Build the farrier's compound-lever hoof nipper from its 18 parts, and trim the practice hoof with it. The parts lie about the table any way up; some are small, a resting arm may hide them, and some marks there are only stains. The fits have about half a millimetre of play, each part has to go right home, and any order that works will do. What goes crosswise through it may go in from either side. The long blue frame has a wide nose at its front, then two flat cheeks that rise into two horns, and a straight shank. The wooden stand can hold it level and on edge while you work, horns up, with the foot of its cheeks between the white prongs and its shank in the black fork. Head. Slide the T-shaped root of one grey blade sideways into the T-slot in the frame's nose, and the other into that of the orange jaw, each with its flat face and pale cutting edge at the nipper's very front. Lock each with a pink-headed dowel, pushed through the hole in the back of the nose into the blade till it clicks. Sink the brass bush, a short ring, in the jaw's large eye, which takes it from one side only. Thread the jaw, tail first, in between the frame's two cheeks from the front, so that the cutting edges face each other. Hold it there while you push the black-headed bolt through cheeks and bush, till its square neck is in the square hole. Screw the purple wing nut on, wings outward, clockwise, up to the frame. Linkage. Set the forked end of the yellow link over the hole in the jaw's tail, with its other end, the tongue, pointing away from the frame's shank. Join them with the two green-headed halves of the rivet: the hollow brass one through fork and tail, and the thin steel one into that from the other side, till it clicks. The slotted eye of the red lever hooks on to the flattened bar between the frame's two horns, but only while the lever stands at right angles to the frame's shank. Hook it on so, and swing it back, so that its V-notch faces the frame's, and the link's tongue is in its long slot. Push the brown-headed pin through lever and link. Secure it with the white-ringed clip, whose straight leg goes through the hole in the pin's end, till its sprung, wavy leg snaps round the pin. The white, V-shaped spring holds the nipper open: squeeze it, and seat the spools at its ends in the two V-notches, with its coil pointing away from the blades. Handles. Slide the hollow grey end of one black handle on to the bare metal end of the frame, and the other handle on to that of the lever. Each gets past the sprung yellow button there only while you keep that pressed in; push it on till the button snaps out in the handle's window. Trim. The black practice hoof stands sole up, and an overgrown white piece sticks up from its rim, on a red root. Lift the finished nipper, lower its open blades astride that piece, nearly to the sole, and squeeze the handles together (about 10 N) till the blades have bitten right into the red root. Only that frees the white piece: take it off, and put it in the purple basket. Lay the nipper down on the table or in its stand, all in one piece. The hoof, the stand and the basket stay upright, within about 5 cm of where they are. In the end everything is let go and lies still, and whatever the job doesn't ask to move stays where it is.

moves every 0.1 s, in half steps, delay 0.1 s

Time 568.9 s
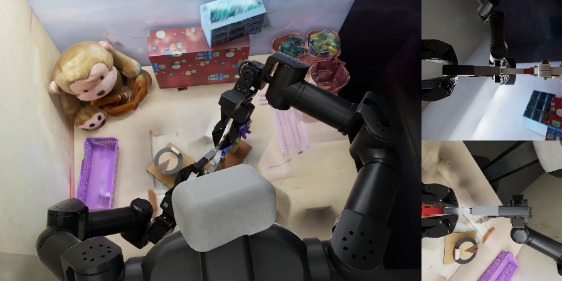C569 R502752340462576446418500557012e592694321 L489733321546438564418499557020e402727273

L500502502
L500502504
hold
hold
hold
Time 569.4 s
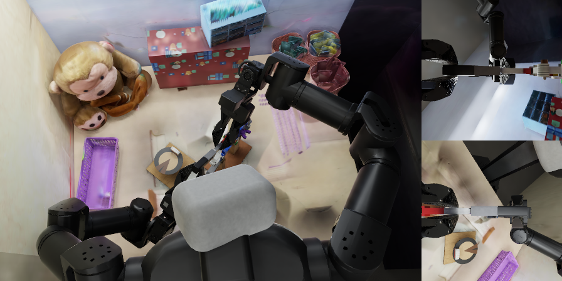C569 R502752340462576446418500557012e592694321 L489734322546438564418499557020e402727273

hold
L502500504498498498490
L504502504
L502502502
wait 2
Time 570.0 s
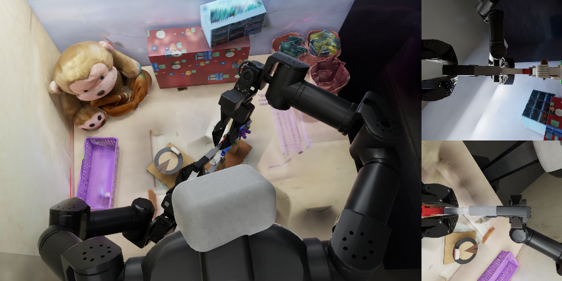C569 R502752340462576446418500557012e592694321 L489734322545438565418500557020e403727273

hold
L500504502
L502506502
L502502502
L502502500
hold
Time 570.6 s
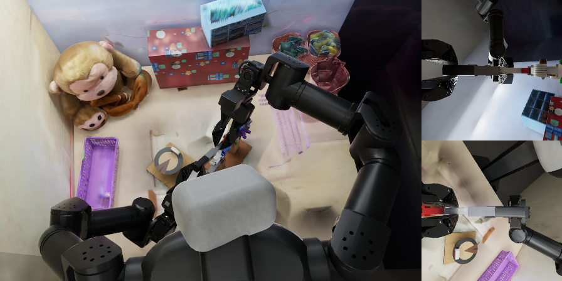C569 R502752340462576446418500557012e592694321 L489734323545438565418500557020e404728274

hold
L502502500
L504504502500502502490
L502504502
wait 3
